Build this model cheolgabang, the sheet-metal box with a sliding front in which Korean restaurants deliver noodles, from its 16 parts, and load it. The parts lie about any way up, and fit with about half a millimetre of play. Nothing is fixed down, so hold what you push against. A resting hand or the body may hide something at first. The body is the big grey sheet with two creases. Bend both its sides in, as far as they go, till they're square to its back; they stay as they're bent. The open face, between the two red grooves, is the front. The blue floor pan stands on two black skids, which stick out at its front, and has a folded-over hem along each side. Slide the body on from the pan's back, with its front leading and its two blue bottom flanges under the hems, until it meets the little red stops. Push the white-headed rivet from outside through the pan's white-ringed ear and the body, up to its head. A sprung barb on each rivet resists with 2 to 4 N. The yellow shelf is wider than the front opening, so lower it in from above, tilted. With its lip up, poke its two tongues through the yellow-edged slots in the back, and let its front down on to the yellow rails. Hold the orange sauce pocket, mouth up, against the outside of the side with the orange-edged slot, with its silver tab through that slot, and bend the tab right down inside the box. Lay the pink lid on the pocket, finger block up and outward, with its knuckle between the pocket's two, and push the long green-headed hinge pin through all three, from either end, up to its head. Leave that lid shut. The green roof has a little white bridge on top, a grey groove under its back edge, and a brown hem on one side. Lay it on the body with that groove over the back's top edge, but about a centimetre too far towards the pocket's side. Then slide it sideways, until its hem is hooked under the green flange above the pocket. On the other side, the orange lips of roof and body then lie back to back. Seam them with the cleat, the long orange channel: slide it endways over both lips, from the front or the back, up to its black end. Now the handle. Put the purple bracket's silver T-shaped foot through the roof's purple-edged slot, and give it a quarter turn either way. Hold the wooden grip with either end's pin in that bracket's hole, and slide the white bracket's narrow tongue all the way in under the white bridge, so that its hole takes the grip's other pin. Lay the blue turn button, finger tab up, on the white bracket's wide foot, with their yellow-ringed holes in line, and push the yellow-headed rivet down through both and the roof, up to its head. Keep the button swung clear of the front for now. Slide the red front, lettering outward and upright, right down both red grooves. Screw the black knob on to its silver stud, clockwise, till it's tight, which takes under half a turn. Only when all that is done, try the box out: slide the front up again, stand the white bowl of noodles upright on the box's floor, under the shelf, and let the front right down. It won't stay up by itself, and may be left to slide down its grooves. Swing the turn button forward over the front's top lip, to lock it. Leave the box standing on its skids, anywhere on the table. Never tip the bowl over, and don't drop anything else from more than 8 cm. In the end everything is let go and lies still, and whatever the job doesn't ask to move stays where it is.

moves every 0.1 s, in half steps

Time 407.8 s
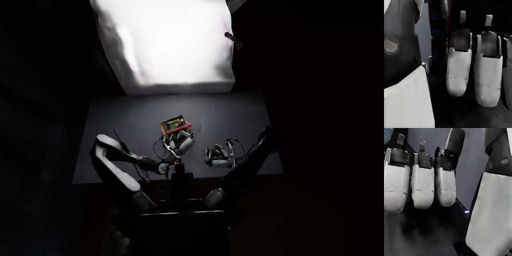C562 R529780370466563570590501543032 L481767385476570568592494539020

R528492501502496499507 L502516499
R514496502502498499506 L502518499
R504500499500498500505 L502520499
R502500499500498500505 L502520499
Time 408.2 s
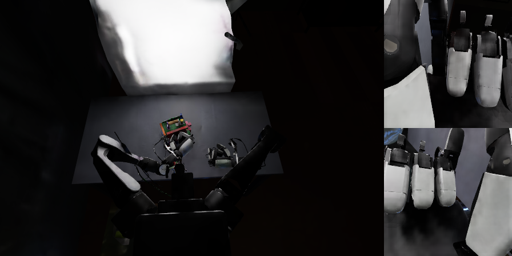C562 R531779370465562570590500544034 L481769385477569568592493539020

R501500502 L502520499
L502518499
L502516499
L500516500
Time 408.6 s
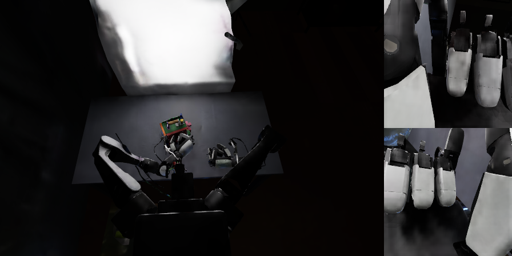C562 R532779370465562570590500544034 L481773385476570568592494539020

L499512498
L500508497
L502506499
L502506499
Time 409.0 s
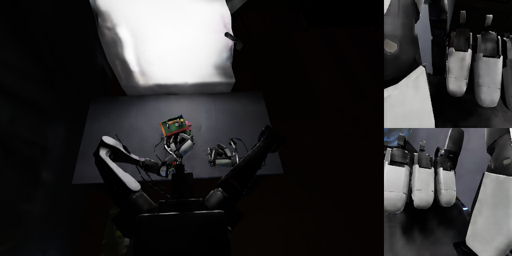C562 R532779370465562570590500545034 L481773385477569568592493539020

L499504498
L499504498
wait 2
L500502500500500500523
L500502500500500500523
L500502500499500498519
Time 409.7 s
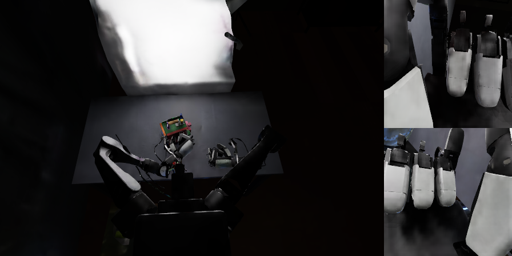C562 R532779370465562570590500545034 L481774385477569568592493539028

L500500500500500500511
L500498500500500500507
L500498500500500500506
L500500500500500500505
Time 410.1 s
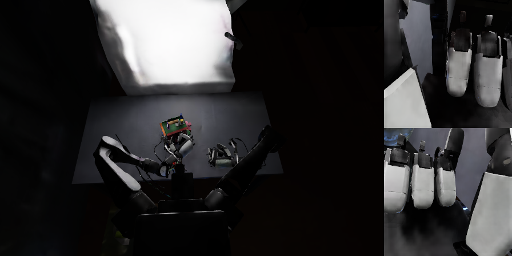C562 R532779370465562570590500545034 L481774385477570568592493539033

hold
L502498499
L504498495
L504476489
L507456482
L513442487496496488500
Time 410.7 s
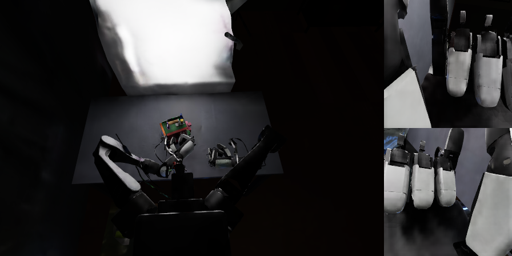C562 R532779370465562570590500545034 L482771383476570568592494538033

L516438498493490480500
L517460509489486473464
L521484517487486467464
L523494520487486467477
